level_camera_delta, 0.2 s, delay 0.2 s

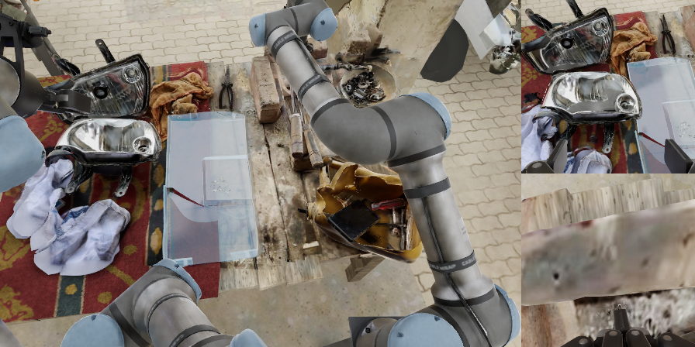R 125 840 916, 0 100 6, 100 0 1, 1. L -349 494 413, -1 87 49, 100 1 -1, 88. Camera 923, 2 87 50, 100 -2 0

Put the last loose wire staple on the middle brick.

R500501500499500500512 L500500500500500500501
